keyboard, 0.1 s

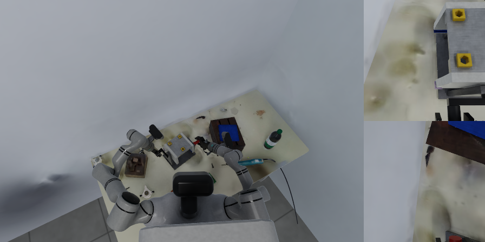R 126 1171 608, -48 64 60, 40 77 -50, 39. L -128 1171 531, 24 95 19, 63 0 -78, 40. Camera 1287, 1 84 54, 100 -2 0

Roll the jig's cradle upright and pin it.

R> x1 L> r1 x1
